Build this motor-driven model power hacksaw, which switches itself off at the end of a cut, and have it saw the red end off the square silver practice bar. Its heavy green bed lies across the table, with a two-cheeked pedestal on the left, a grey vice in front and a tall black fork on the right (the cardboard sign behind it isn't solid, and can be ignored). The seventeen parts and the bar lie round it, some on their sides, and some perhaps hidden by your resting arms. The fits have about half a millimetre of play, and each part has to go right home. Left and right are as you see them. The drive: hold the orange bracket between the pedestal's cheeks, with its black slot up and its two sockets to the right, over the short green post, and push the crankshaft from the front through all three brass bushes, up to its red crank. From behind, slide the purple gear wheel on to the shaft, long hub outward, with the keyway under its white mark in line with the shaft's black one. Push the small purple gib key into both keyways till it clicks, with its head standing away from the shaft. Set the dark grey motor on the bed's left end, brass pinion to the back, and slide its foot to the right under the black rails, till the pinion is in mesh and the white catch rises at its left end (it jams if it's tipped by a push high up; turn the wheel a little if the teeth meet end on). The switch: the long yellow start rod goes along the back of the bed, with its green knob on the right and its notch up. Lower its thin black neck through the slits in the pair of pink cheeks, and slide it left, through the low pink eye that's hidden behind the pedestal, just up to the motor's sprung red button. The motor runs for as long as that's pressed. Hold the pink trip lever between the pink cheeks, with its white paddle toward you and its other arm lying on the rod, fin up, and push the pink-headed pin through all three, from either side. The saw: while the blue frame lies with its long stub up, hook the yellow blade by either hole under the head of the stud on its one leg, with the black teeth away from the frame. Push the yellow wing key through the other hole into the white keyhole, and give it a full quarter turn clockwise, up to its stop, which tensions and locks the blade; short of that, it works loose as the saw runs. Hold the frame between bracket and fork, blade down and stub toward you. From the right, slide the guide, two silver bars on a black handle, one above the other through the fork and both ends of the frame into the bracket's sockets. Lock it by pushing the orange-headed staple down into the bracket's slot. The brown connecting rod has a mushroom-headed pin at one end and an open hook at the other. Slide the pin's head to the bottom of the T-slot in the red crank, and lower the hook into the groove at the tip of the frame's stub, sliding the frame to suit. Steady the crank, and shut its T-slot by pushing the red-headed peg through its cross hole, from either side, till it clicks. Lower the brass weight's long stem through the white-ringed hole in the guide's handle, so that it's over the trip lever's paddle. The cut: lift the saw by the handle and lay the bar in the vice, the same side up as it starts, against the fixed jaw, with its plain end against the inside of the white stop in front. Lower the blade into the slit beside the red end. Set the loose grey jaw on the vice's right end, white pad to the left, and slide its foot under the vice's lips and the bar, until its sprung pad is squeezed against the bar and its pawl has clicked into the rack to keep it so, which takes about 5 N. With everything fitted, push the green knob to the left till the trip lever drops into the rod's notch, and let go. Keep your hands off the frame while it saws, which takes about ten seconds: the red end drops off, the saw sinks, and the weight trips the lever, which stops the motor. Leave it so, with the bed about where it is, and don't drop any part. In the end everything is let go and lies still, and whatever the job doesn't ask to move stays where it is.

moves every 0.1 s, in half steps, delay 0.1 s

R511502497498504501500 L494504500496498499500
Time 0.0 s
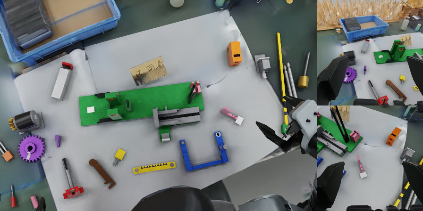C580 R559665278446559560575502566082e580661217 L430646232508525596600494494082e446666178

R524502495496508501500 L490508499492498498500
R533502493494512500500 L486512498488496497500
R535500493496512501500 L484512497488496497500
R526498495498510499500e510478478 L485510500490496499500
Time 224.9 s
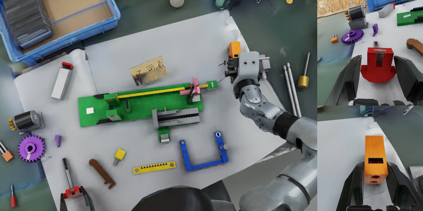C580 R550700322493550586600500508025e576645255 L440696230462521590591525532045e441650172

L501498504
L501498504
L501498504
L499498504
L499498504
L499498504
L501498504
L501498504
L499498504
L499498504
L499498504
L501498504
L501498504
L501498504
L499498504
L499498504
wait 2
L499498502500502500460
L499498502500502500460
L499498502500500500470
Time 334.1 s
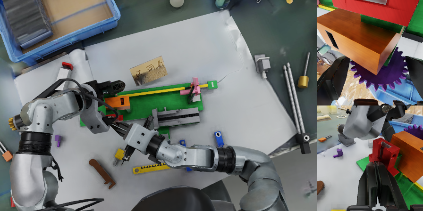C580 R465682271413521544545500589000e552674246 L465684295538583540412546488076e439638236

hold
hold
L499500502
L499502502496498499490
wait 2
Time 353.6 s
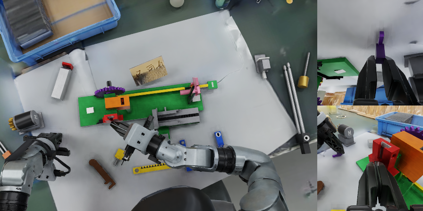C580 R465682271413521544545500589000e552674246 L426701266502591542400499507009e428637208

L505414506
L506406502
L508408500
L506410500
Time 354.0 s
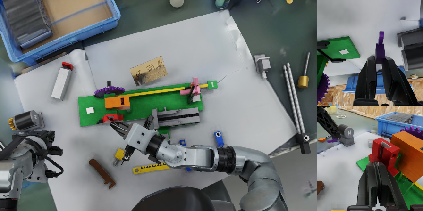C580 R465682271413521544545500589000e552674246 L426687266501590543400498507009e428632207

L504410499
L503410497
L501410496499498498492
L499442496
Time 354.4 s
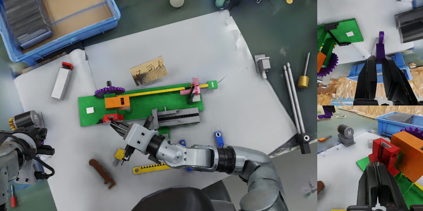C580 R465682271413521544545500589000e552674246 L427671267502590544400499508009e429628208

L497476495
L497496497
L499494504
L499494504
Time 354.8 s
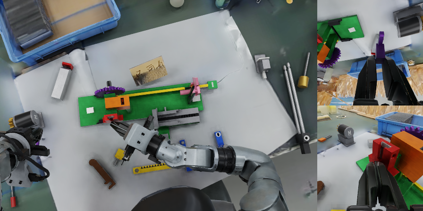C580 R465682271413521544545500589000e552674246 L427666266503591542400499507009e429626209

L499494504
L501494504
L501494504
L501494504
L501494504
L501494504
L501494504
L501494504
L501494504
L501494504
L501494504
L501496504
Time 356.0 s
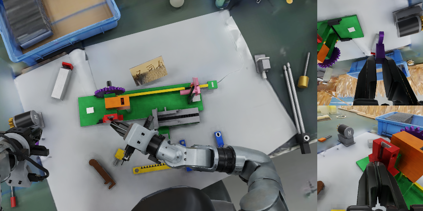C580 R465682271413521544545500589000e552674246 L427666266502591542400499507009e429626209

hold
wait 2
L500498506e501500504
L503498520504500499492e501502513
L508500538506498500492e501506527
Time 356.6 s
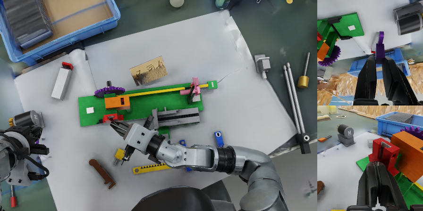C580 R465682271413521544545500589000e552674246 L427665267503590543400500507009e429627211

L513500558510498501492e503512540
L522498575513496499492e508514552
L527496587515494500492e514516560
L534498591515492498492e520516566
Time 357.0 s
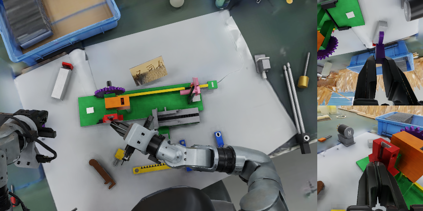C580 R465682271413521544545500589000e552674246 L431666280501587549400498506009e431629220

L542498591514488496492e526518570
L550500587512486495492e534518570
L560504582506484493492e542516570
L564508573502484492492e548514566
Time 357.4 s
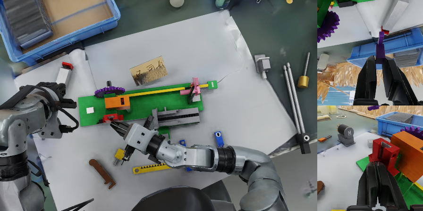C580 R465682271413521544545500589000e552674246 L440668294500585553400499501009e436632231

L566514559498484493492e553512561
L564520544493482496492e552512550
L564520531491484495492e552510544
L559518519488486497492e550508535
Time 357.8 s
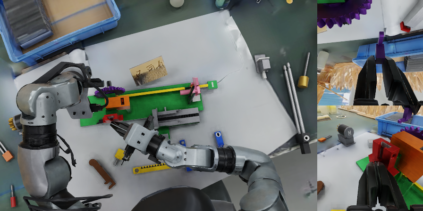C580 R465682271413521544545500589000e552674246 L453672304498587550400502493009e446635242

L549516510490490499492e542504527
L540510505492492500492e534502520
L526502505496496501492e521498512
L513496504e512496508
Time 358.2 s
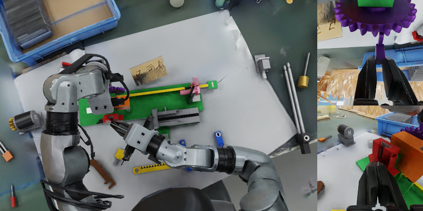C580 R465682271413521544545500589000e552674246 L461677305496590543401502487009e453637247

L505490504
L503490503
L503492503
L505492504
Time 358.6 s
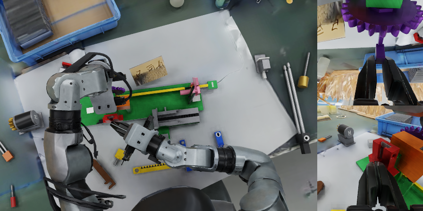C580 R465682271413521544545500589000e552674246 L462677305496591542401502486009e454637248

L503492503
L503492503
L503492503
L503492503
L505492504
L505492504
L503492503
L503492503
L505492504
L503492503
L503492503
L505492504
L503492503
L503492503
L505492504
L503492503
L503492503
L505492504
L503492503
L503492503
L505492504
L505488506
L507484506504504501492
L507486506
L505490504
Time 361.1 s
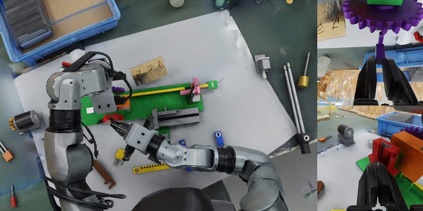C580 R465682271413521544545500589000e552674246 L462676306496590542401502486009e454637248

L503494503
L502498501
L502498501501502502492
hold
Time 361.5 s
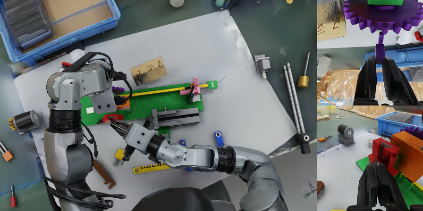C580 R465682271413521544545500589000e552674246 L462676305496590543401502486009e454637248

L501496502
L503496503
L503494503
L503494503
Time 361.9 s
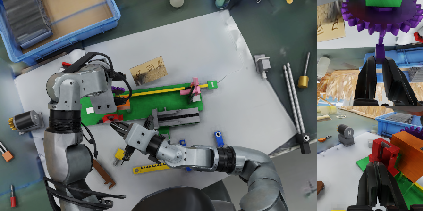C580 R465682271413521544545500589000e552674246 L462676305496591542401502486009e454637248

L503494503
L503494503
L503494503
L503494503
L503494503
L503494503
L504494501
L502496501
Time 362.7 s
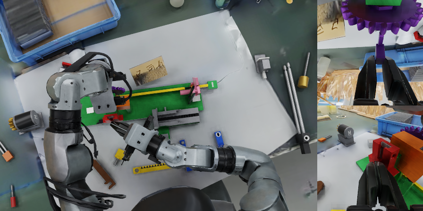C580 R465682271413521544545500589000e552674246 L462676306495590543401501487009e454637248

hold
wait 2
L502502501
L502506499499498498492
L501508498
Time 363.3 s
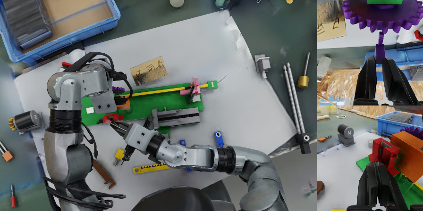C580 R465682271413521544545500589000e552674246 L462676306495590543401501487009e454637248

L502510499
L502512499496500499492
L501512498
L497514497
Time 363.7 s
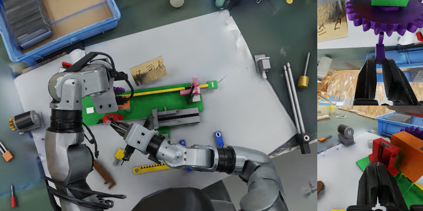C580 R465682271413521544545500589000e552674246 L463677306496590542401502486009e454637248

L497510497
L497508497
L497506497
L496506499
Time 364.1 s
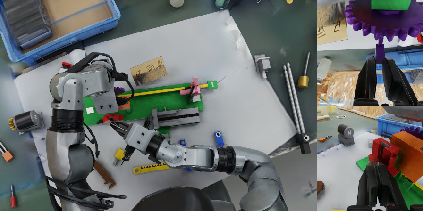C580 R465682271413521544545500589000e552674246 L463678306496591542401502487009e454638248

L497504497
L497504497
L499504498
L499504498
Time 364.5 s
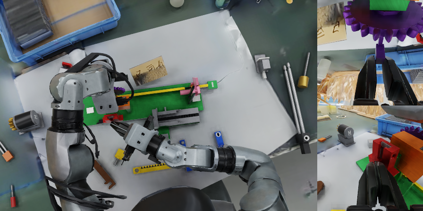C580 R465682271413521544545500589000e552674246 L463678305495591542401501487009e454638248

L498504499
L500504500e502494501
L498504499
L499504498
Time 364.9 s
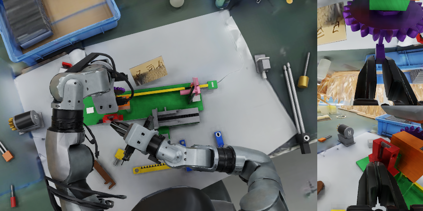C580 R465682271413521544545500589000e552674246 L463678306495591542401501487009e454638248

L499504498
hold
L497504497
L497504497
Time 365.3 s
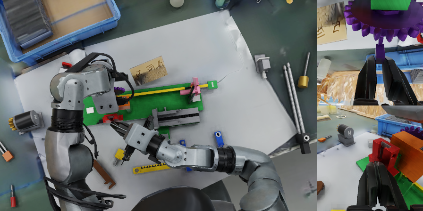C580 R465682271413521544545500589000e552674246 L463678306496591542401502487009e454637248

L499504498
L499504498
L499506498
L499506498
L499504498
L499504498
L499506498
L499504498
L499504498
L499506498
L498506499496500499492
L498508499
L494506498
L494504498
L497504497
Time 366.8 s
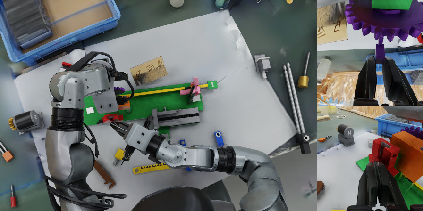C580 R465682271413521544545500589000e552674246 L463678306497591541401503487009e455637248

L497504497
L499504498
L499504498
L499504498
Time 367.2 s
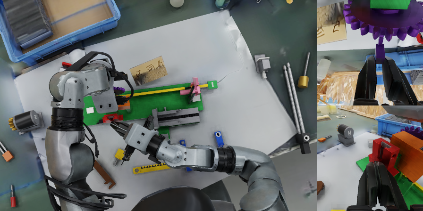C580 R465682271413521544545500589000e552674246 L463678306496591541401502486009e455636248

L499504498
L499504498
L499504498
L499504498
L499504498
L498504499
L498504499
L499504498
L499504498
L499504498
L499504498
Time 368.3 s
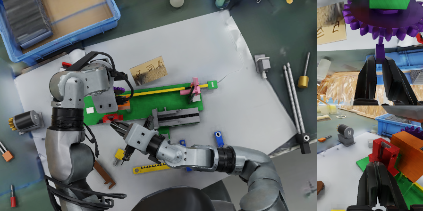C580 R465682271413521544545500589000e552674246 L463678306496591541401502487009e455636248

L501504498
L499504498
L501504498
L499504498
L499504498
L499504498
L501504498
L501506496
L500506494498500501492
L502506492
L501506490
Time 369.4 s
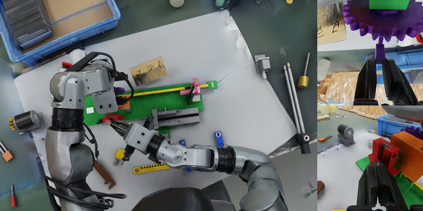C580 R465682271413521544545500589000e552674246 L463678305495591541401501487009e455637248

L502502492
L502500492
L502500492
L502498492
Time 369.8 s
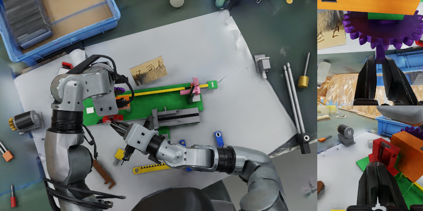C580 R465682271413521544545500589000e552674246 L463679304495591540401500487009e453639247

L502500492
L503500490
L503500490
L503500490
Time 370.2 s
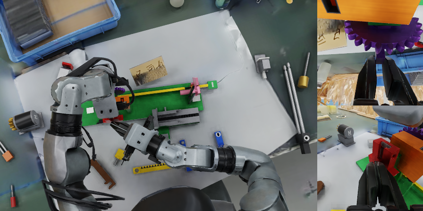C580 R465682271413521544545500589000e552674246 L463679303495591540401500487009e452640246

L503500490
L503500490
L503500490
L502500492
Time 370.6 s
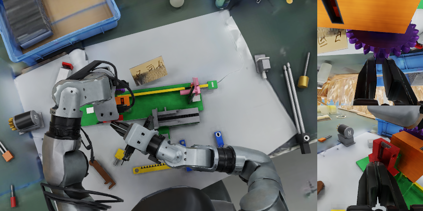C580 R465682271413521544545500589000e552674246 L463679301495591540401500487009e451642245

L503500490
L503500490
L503500490
L503500490
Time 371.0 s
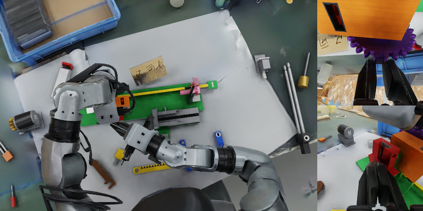C580 R465682271413521544545500589000e552674246 L463679300495591541401500487009e449643244

L503500490
L505500491e490494493
L504500493e491492495
R501500504 L506502493
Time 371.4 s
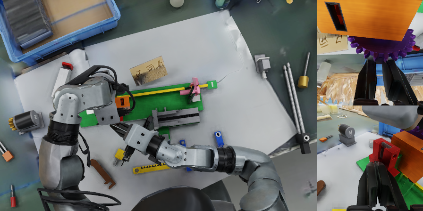C580 R465682270412521543544500590000e552674246 L463679299494591541401501485009e448644243

R501500504 L506502495
R501500504 L506502495
R501500504 L506502495
R501500504 L506502495
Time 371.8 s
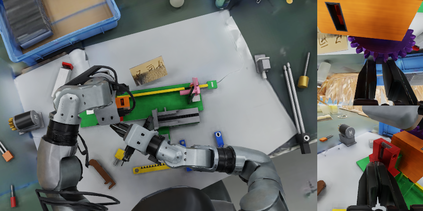C580 R465682270412521543544500590000e552674246 L463679299494591541401501485009e448643243

R501500504 L504502495
R501500504 L506502495
R501500504 L503502497498502499514
R501500504 L500502500500500500511
R501500504 L498500501500498500508
R501500502
hold
